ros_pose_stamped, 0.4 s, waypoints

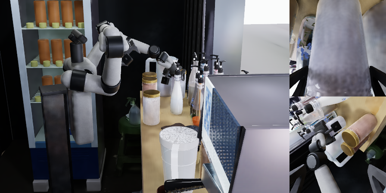R 277 25 339, 75 27 -60, -66 25 -71, 89. L 619 178 152, 57 33 -75, -49 87 1, 87. Camera -304 -1635 767, 34 87 -34, 93 -36 0
right_pose: {position: {x: 0.2768, y: 0.0250, z: 0.3386}, orientation: {x: -0.592, y: 0.672, z: -0.161, w: 0.415}}
right_gripper: {position: 0.0890}
left_pose: {position: {x: 0.6190, y: 0.1776, z: 0.1516}, orientation: {x: -0.236, y: 0.906, z: 0.094, w: 0.338}}
left_gripper: {position: 0.0873}

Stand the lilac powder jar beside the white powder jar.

right_pose: {position: {x: 0.2766, y: 0.0249, z: 0.3384}, orientation: {x: -0.592, y: 0.672, z: -0.161, w: 0.414}}
right_gripper: {position: 0.0900}
left_pose: {position: {x: 0.6067, y: 0.1571, z: 0.2026}, orientation: {x: -0.101, y: 0.932, z: 0.082, w: 0.340}}
left_gripper: {position: 0.0603}
